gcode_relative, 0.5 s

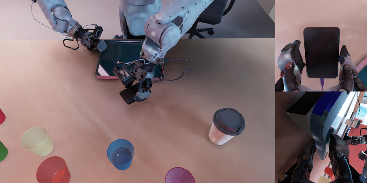R 228 -171 23, 36 80 -48, 12 47 88, 26. L 524 -16 58, 30 -38 -87, -83 -56 -4, 72. Camera 966 4 597, -64 -1 -77, 0 100 -1

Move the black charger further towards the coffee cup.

T1 G91 G1 X0.0 Y0.0 Z0.0 A0.0 B0.0 C0.0 S0.0
T2 G91 G1 X-0.2 Y1.6 Z-1.4 A0.0 B0.0 C0.0 S30.2
